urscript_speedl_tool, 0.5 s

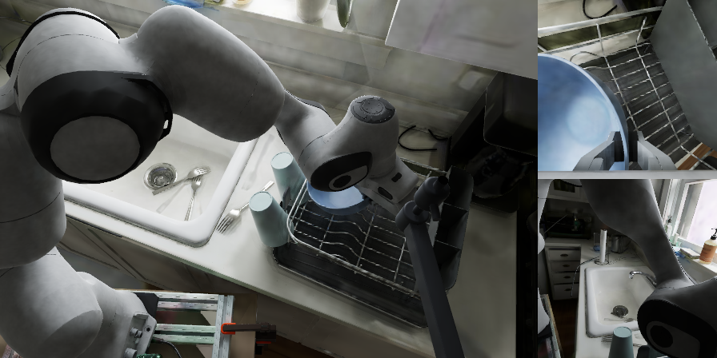R 229 696 366, 22 97 -6, 64 -19 -74, 3. Camera 848, 0 86 51, 100 0 0

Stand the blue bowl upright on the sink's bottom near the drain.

speedl(in_tool([0.023, 0.044, -0.076, 0.33, -0.13, -0.01]), a=5)
rq_move(255)
